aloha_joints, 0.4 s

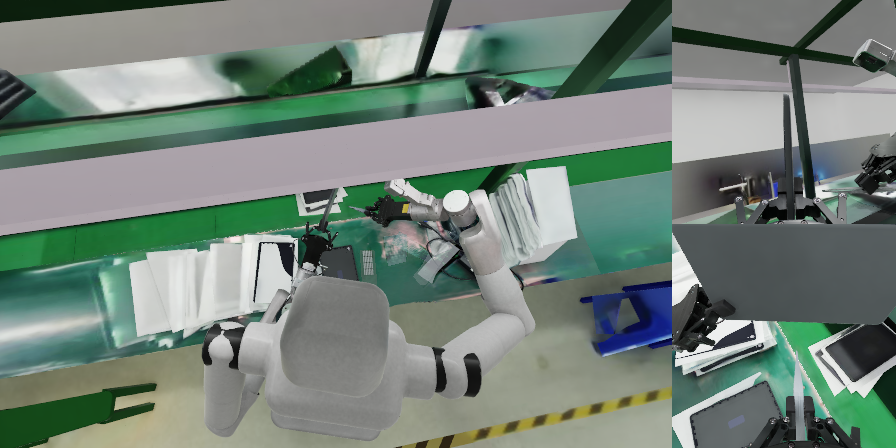R joints 40 44 -29 -110 28 49 64, 399 -55 303, 13 81 -57, 99 -17 -1, 8. L joints 36 8 24 -126 19 -26 14, 338 69 323, 85 -23 48, -22 -97 -8, 6. Camera -4 13 1210, 36 2 -93, 10 -99 2
[0.625, 0.138, 0.420, -2.201, 0.338, -0.454, 0.246, 0.09, 0.701, 0.768, -0.505, -1.918, 0.491, 0.860, 1.108, 0.12]

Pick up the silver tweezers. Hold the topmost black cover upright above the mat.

[0.551, 0.137, 0.491, -2.193, 0.298, -0.411, 0.300, 0.00, 0.811, 0.735, -0.595, -1.892, 0.552, 0.877, 1.044, 0.00]
